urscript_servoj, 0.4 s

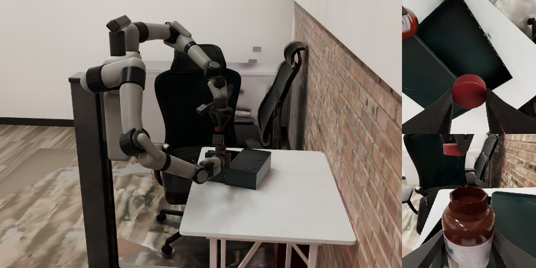R joints -15 40 -50 -88 30 -27 -48, 384 41 141, 5 100 -7, 100 -5 0, 43. L joints -78 57 -88 -109 -15 -8 -63, 370 161 218, -1 0 -100, -61 79 1, 33. Camera 515 -1744 881, -11 93 -34, 99 12 0
servoj([-0.2566, 0.6912, -0.8715, -1.5419, 0.5193, -0.4673, -0.8332]) # right
rq_move(132) # right
servoj([-1.3588, 0.9966, -1.5333, -1.8962, -0.2659, -0.1327, -1.1029]) # left
rq_move(162) # left

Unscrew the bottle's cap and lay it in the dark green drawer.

servoj([-0.2285, 0.7454, -0.8719, -1.5910, 0.5214, -0.4848, -0.7102]) # right
rq_move(255) # right
servoj([-1.3363, 1.0078, -1.5062, -1.8069, -0.3477, -0.3361, -1.0624]) # left
rq_move(255) # left
